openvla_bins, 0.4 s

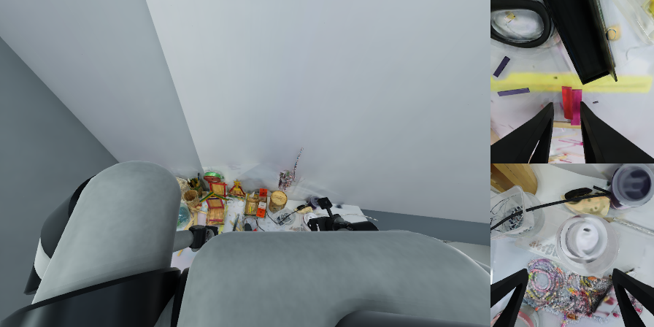R 336 274 630, -8 30 95, 98 -13 12, 89. L -168 399 688, -1 69 73, -10 72 -69, 26. Base. Camera 788, 0 -69 -72

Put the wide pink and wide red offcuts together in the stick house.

128 128 128 128 128 128 253 129 129 129 128 129 129 75 128 128 128
